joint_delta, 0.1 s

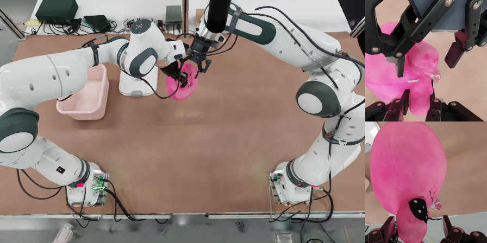R joints 32 20 8 -85 34 97 58, 397 -2 353, -46 38 -80, -45 -88 -16, 73. L joints -33 -4 -19 -120 -14 134 -8, 364 34 341, 8 -35 -93, -57 -79 25, 30. Camera -201 23 1144, 41 0 -91, 0 -100 0

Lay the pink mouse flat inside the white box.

R496501499500504503497499 L497497497494497502500470
